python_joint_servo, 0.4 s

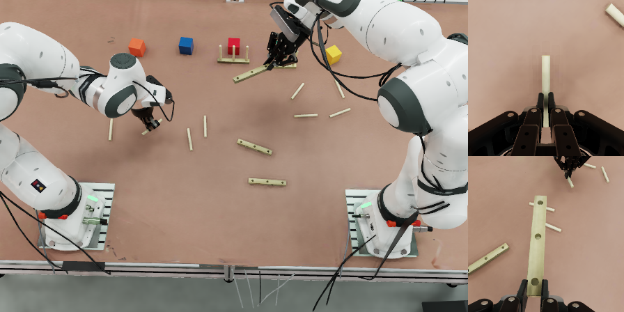R joints 89 20 -65 -115 60 107 -123, 427 -118 243, -30 54 -79, 87 49 0, 17. L joints -38 -1 0 -161 -6 158 12, 285 299 54, -5 0 -100, -69 -72 4, 8. Camera -315 0 1169, 40 -1 -91, 2 -100 2
right.servo_j([1.554, 0.349, -1.140, -2.011, 1.041, 1.860, -2.138])
right.gripper.move(0.017)
left.servo_j([-0.656, -0.024, 0.001, -2.810, -0.108, 2.750, 0.210])
left.gripper.move(0.008)

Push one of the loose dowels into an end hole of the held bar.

right.gripper.move(0.000)
left.servo_j([-0.656, -0.062, 0.042, -2.613, -0.255, 2.385, 0.220])
left.gripper.move(0.000)
